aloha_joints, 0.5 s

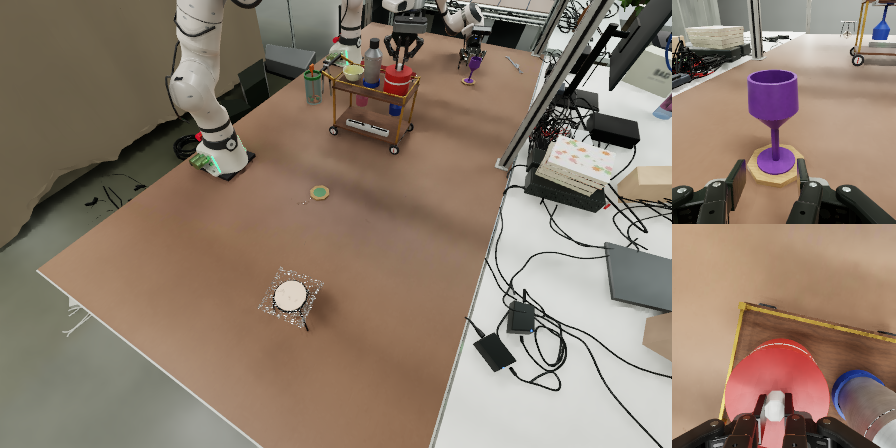R joints 31 26 15 -80 -6 104 121, 500 -57 312, 0 0 -100, -96 -26 0, 19. L joints 33 64 2 -69 -65 88 135, 668 683 63, 26 -91 -31, -96 -27 0, 47. Camera 825 -1088 780, -30 52 -80, 87 49 -1
[0.574, 1.125, 0.038, -1.196, -1.127, 1.535, 2.362, 0.53, 0.534, 0.452, 0.266, -1.394, -0.112, 1.820, 2.115, 0.21]

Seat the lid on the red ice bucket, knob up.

[0.574, 1.125, 0.038, -1.196, -1.127, 1.535, 2.364, 0.54, 0.535, 0.450, 0.263, -1.397, -0.111, 1.818, 2.115, 0.41]
